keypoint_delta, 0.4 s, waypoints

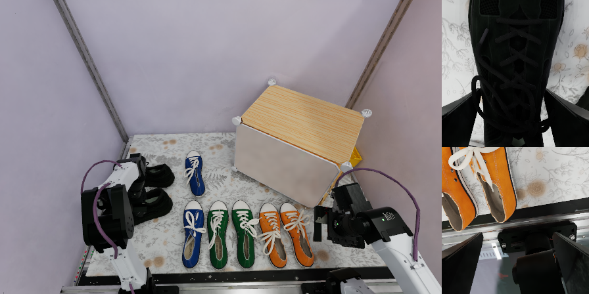R 341 724 246, 2 94 33, 99 4 -16, 86. L -339 834 416, -40 91 -14, -30 1 95, 77. Camera 894, 0 75 66, 100 0 0

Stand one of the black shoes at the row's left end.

R500500500495500501504500499 L500498498510498462485499540
